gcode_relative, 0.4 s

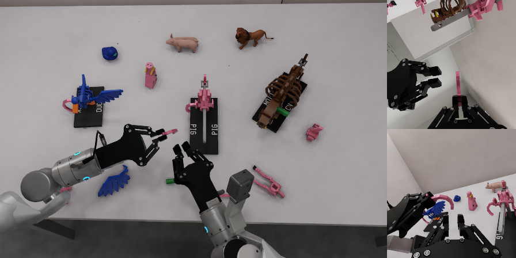R 423 19 152, 90 43 12, 44 -81 -39, 15. L 439 57 192, 32 -94 12, 89 34 30, 5. Camera 156 -5 848, 41 0 -91, -3 -100 -1

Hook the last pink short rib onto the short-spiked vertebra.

T1 G91 G1 X12.2 Y5.3 Z2.1 A0.0 B0.0 C0.0 S14.6
T2 G91 G1 X0.6 Y0.6 Z0.3 A0.0 B0.0 C0.0 S0.0
